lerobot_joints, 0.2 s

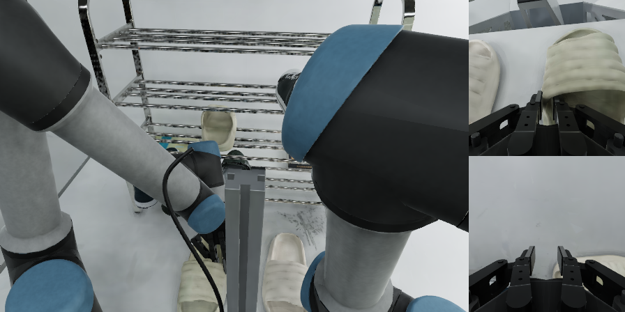R joints -215 -108 131 -113 -90 56, 348 -376 184, -1 1 -100, -100 2 1, 30. L joints -228 -81 139 -133 -122 -225, 218 60 48, -53 -21 -82, -9 98 -19, 12. Camera -244 -20 693, 82 9 -57, 10 -99 0
{"right_j1.pos": -214.8, "right_j2.pos": -107.5, "right_j3.pos": 130.9, "right_j4.pos": -113.0, "right_j5.pos": -89.9, "right_j6.pos": 56.2, "right_grip.pos": 35, "left_j1.pos": -227.9, "left_j2.pos": -81.3, "left_j3.pos": 138.5, "left_j4.pos": -133.2, "left_j5.pos": -122.4, "left_j6.pos": -225.3, "left_grip.pos": 14}

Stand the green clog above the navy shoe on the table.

{"right_j1.pos": -214.8, "right_j2.pos": -107.5, "right_j3.pos": 130.9, "right_j4.pos": -113.0, "right_j5.pos": -89.9, "right_j6.pos": 56.2, "right_grip.pos": 35, "left_j1.pos": -227.9, "left_j2.pos": -80.8, "left_j3.pos": 138.8, "left_j4.pos": -134.0, "left_j5.pos": -122.4, "left_j6.pos": -225.4, "left_grip.pos": 35}
